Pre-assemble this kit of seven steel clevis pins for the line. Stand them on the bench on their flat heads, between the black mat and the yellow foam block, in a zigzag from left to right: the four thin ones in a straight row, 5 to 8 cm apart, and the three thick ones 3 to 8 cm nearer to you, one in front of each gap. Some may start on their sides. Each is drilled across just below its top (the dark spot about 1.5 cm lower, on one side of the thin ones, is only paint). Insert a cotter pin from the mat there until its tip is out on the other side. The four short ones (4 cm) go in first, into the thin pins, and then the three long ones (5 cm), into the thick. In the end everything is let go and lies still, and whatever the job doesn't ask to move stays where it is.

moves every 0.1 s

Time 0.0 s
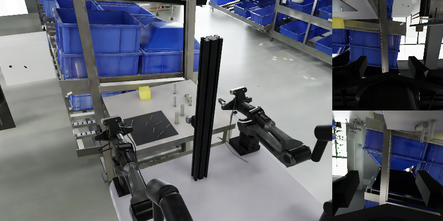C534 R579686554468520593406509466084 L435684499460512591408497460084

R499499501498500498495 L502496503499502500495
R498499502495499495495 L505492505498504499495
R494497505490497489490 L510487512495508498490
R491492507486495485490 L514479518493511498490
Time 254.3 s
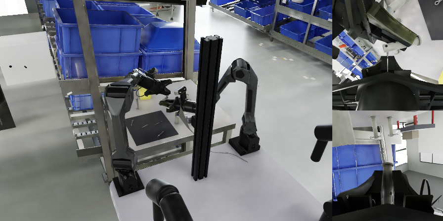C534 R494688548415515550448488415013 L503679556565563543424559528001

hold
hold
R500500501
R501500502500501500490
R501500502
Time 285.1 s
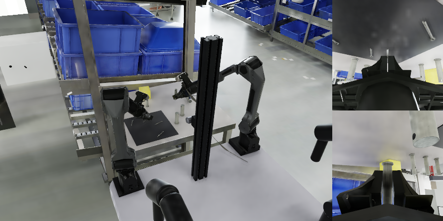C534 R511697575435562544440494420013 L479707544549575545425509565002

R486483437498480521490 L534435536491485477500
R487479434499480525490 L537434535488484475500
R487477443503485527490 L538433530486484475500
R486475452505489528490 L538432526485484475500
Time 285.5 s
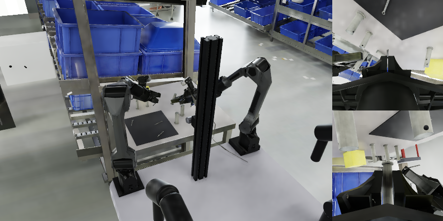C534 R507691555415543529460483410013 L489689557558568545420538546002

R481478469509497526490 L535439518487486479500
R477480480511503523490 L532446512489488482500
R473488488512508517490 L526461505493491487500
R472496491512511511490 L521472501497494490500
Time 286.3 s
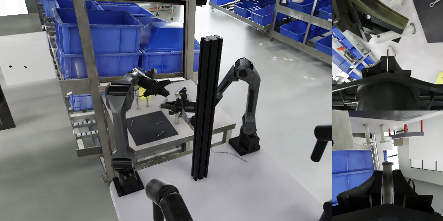C534 R494689544412520542455491411013 L502683558565566539424560525002

R496492502505502504490 L506485499507498498500
R497492501505501505490 L505482500507498498500
R497492501504500505490 L503479501507498498500
R497492501504500505490 L503478502507498498500
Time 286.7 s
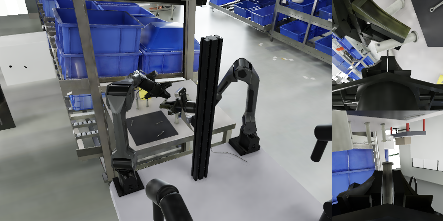C534 R494689544412519544454492412013 L503685557564566539424560524002

R498492500504500504490 L502477502507498498500
R499493500503499503490 L502477502507498497500
R499496500 L502477502507498497500
R499497500 L501477502507498498500
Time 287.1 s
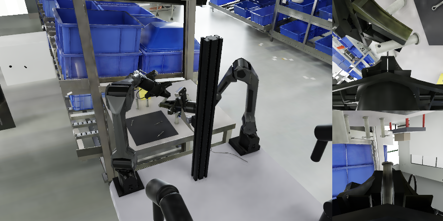C534 R493687544411515543455493411013 L503683557565564541424560525002

R500499501 L501482502505499499500
L501488502503499499500
L500493502
L500495502
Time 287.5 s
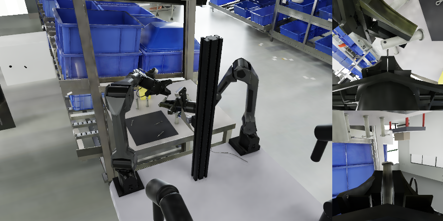C534 R493687544411515544455493411013 L504680557565563543424560526002

L500496502
L500497502
L500498501
hold
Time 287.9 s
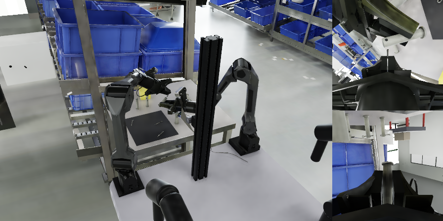C534 R493687544411515544455493411013 L504679557565562544425560526002

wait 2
R501500500 L500500500500501500500
R501500501 L501500499
R501501502500501500490 L501500497499503501500
R502501503 L501501496498504502500
R502501503 L501501495497505502500
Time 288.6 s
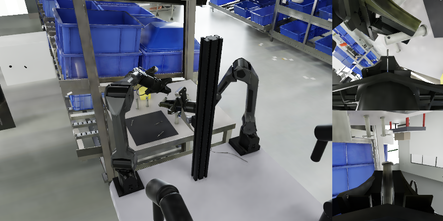C534 R493687544411515544455494411013 L504677557566562544425560528002

R502501504 L500504494497504502500
R501500502 L500507495497503502500
L499508497497502502500
L499507497497502501500
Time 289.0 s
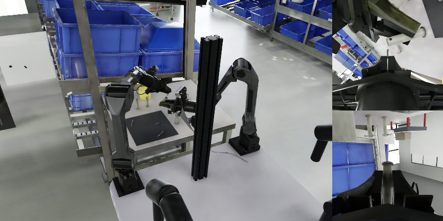C534 R494687545412515544454494411013 L504677556566563542425559529002

L499507498497501501500
L499508498
L499507499
L499505499
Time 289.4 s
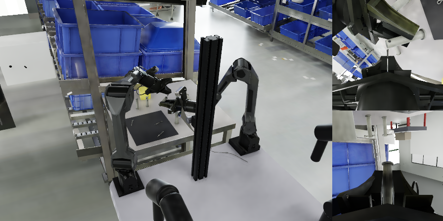C534 R494687545412515544454493411013 L504678556566564540425559529002

L499503499
hold
hold
hold
L499502500
L499502500
L500502500
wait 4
L501502499
hold
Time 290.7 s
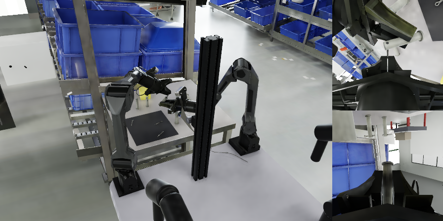C534 R494687545412515544454493411013 L504679556565564540425559528002

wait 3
L501498501
L501498501
L501498501
L501498501
L500498501
L500498501
L500498501
hold
hold
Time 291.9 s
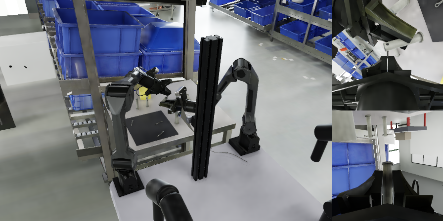C534 R494687545412515544454493411013 L504679556566564539425559528002

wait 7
R502500504500502500490
R503500508500503500490
R503500508
R502500506
R502500504
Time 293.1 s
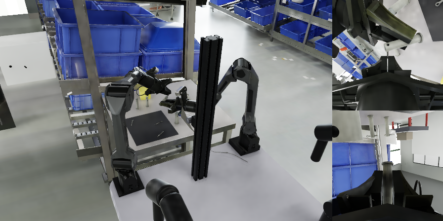C534 R494687546412515546453493412013 L504679556566564540425559528002

R501500504
R501500504
R501500503
R501500502
hold
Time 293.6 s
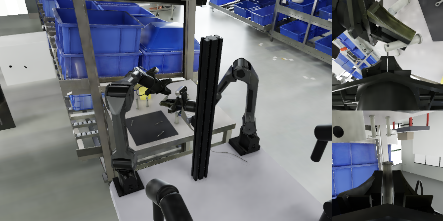C534 R495687547413515546452493412013 L504679556566564540425559528002

hold
hold
R500500502
R501500503
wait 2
R499500498
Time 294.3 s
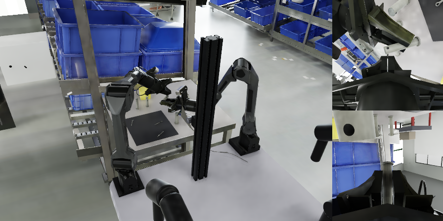C534 R495687548413515548451493413013 L504679556566564540425559528002

R499500498
R499500498
hold
hold
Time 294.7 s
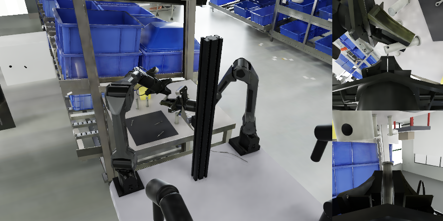C534 R495687548413515547452494413013 L504679556566564540425559528002

hold
L499500498
L499500497
L497500494
L496501490
L495501487
L494501487
L495502489
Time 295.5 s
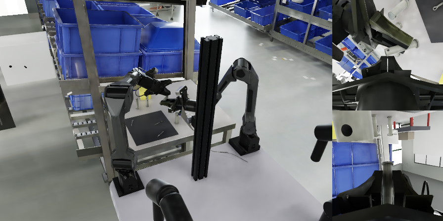C534 R495687548413515547452493413013 L503679553565564540424559528002

L496502491
L497502493
L497501495
L498501496
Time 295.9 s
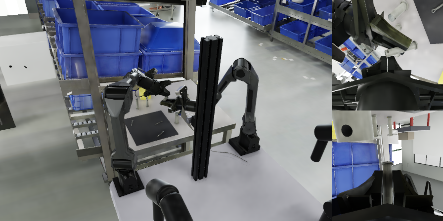C534 R495687548413515547452493413013 L503679552565564540425559529002

L498502496
L498502496
L498501496
L499501497
L499501498
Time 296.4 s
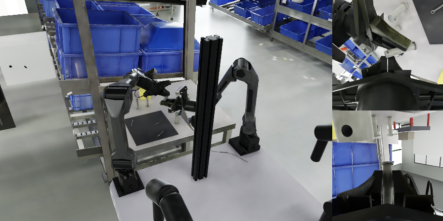C534 R495687548413515547452493412013 L502679551565564540425559528002

hold
hold
hold
L500501499500501500514
L500501499500501500508
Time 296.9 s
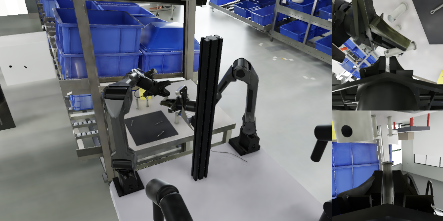C534 R495687548413515547452494412013 L502679551565564540425559528009

hold
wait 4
L500499501
hold
R500500502500502499490 L496495502
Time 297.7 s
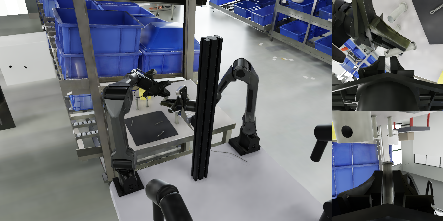C534 R495687548413515547452493412013 L502679551566564540425559529009

R499501504 L492491503501500501500
R498502515501505494490 L478487498504500505500
R497503525502508491490 L466484492507499510500
R498510542501511483490 L451487479511500516500
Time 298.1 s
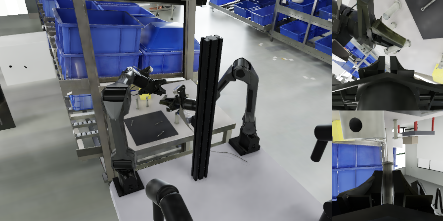C534 R494688553417520551447497415013 L494675549562566543422554531009

R499514553500513477490 L442492468513500522500
R498523559496510472490 L438502459512500526507
R498531559492507469490 L437508454511500528507
R495534553488499471490 L442513454509500528500
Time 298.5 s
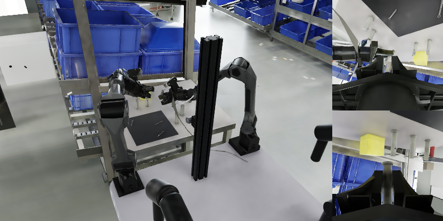C534 R493694573432544559438510422013 L475673534544572553411527538015

R493533546484492474490 L447515457507499527500
R490521535484485482490 L459515468505499522500
R488511527485480487490 L468515477503499517500
R488502515488479495490 L480512490501499511500
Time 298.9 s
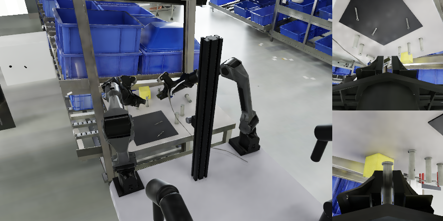C534 R489701588437565543451509414013 L464675521529576559408504540015

R488496506490481501490 L487509499499499506500
R490498496492486503490 L491508504498498503500
R492501490494490503490 L492507506498498502500
R494503486494493503490 L493507506499498502500
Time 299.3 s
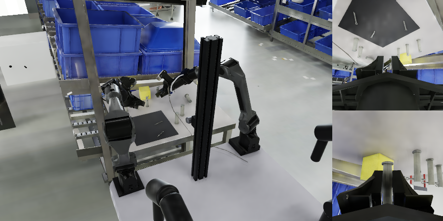C534 R487702592434567534460507409013 L463675520527577558408502540015

R494504486494494503490 L493507506499498502500
R495504486494495503490 L493506506
R496505485494495503490 L495504506
R497506486494496503490 L496503505
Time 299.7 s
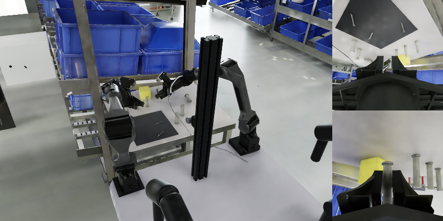C534 R487705592433566533461507408013 L462677521525577558408501539015

R498507486494496502490 L498501503
R498507486494496502490
R497507485494496503490
R497505484494495503490
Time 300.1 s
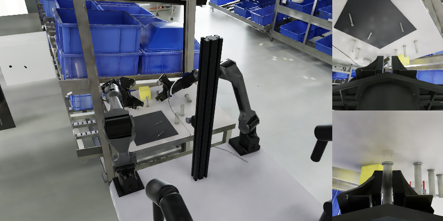C534 R487708592434567534461508408013 L461677522525577558408500539015

R496504484493495503490
R495501484493495504490
R495499484493495504490
R495497484494495504490
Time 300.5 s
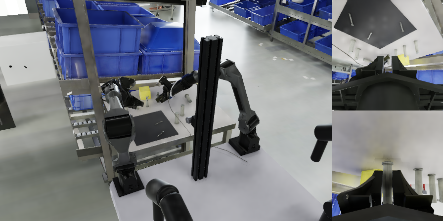C534 R487711592435568534460508409013 L461677522525577558408500539015

R495495484494495504490
R495495483494495504490
R495495483493495505490
R494495482493495505490
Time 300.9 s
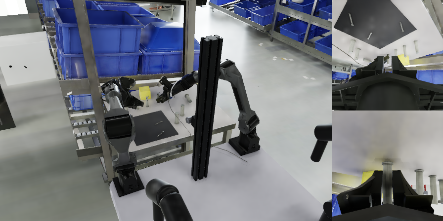C534 R488712592435568534459507409013 L461677522525577558408500539015

R494494484494495504490
R494493486496495504490
R495493488497495503490
R496494492498497502490
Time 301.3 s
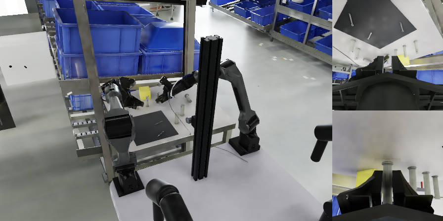C534 R487711589432567530462503408013 L461677522525577558408500539015

R498497495
R499499498
hold
hold
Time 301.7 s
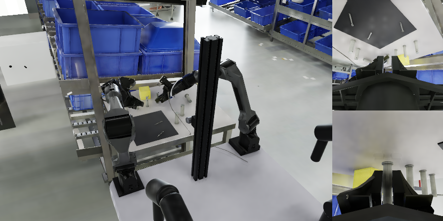C534 R487710589431567529463502407013 L461677522525577558408500539015

hold
hold
R499501500 L503506502499500500500
R499503500 L506511505498500500500
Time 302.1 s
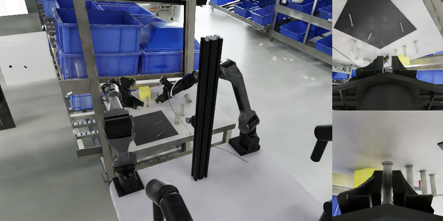C534 R487710589431567529463502407013 L462678522525578558408500539015

R499505500 L516524509496501501500
R499507500 L523535513495501501500
R499509499 L535545512495503502500
R500511499 L542550511496505503500
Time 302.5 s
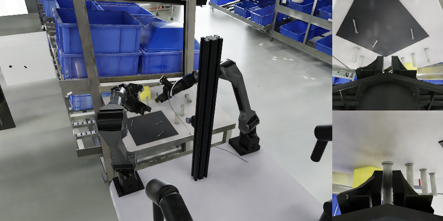C534 R486710589431566529463502407013 L471690525526582551409502542015

R500512499 L550550505498507503500
R500511499 L553547500501509503500
R500510499499500499519 L549538495503510502500
R500509499499500499519 L542529492504510502500
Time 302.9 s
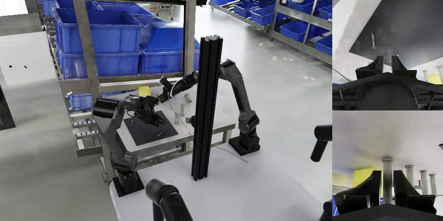C534 R486711589431566529463502407017 L487706524528584546413502550015

R501508499499500499514 L528516494504507501500
R502508498 L518508497504505501500
R507503497 L508501500503503501500
R512499495 L503498502503502501500
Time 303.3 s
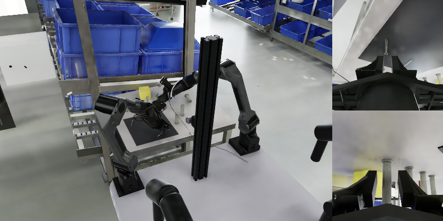C534 R487711588431566529463502407030 L495711521530584545416501555015

R516490488498500499500 L500497502503502501500
R519483483497499499500 L500496502503502501500
R518483473494499497500 L500496502504502501500
R517486467491499495500 L500496502503502501500
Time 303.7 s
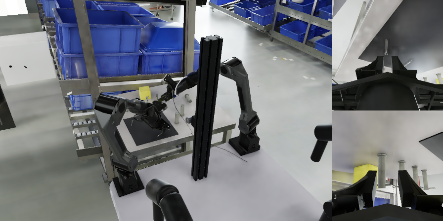C534 R492705583432568526463499407030 L495711522530584545417500555015

R517491461489500493511 L500496502503502501500
R517494457489501491511 L500497501
R521496458490504490506 L500497501
R524496460491507489500 L500497501
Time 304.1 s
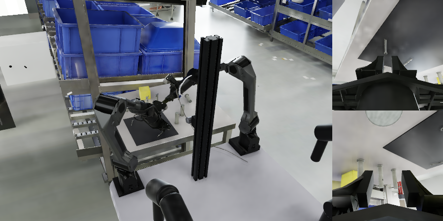C534 R498700567438577516464490407041 L495711522530583546417499556015

R528496466494510488500
R531495471496512489500
R533494480500515490500
R533493487503517492500
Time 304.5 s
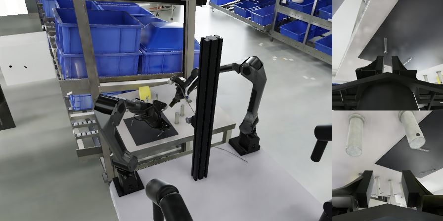C534 R510696555451585518451490414042 L495711522531583547417499556015

R532490497507520495500
R531489503510521498500
R525495510512520502500
R519503514513518504500
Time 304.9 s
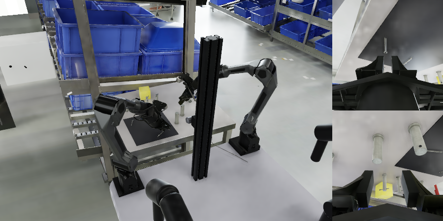C534 R523691554462585536430499428042 L495711522531583547417499556015

R508515512512512506500
R498521508510506507500
R490522502507499507500
R487520498504496505500
